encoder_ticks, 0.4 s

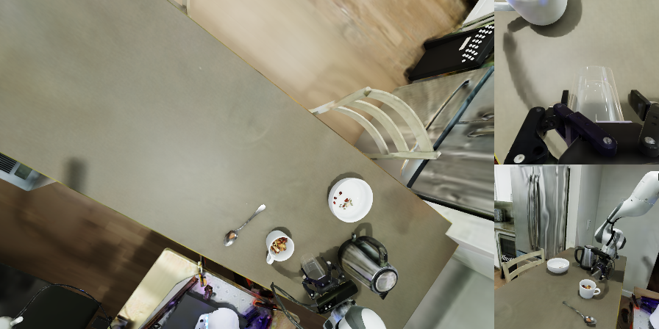R joints -5 7 -22 -149 53 145 46, 396 -146 30, 21 36 -91, 87 -49 0, 83. Camera 576 465 771, -1 -24 -97, 57 -80 19
1991,2129,1796,355,2651,3697,2573,83

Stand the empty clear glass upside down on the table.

2092,2080,1787,301,2206,3831,3060,83
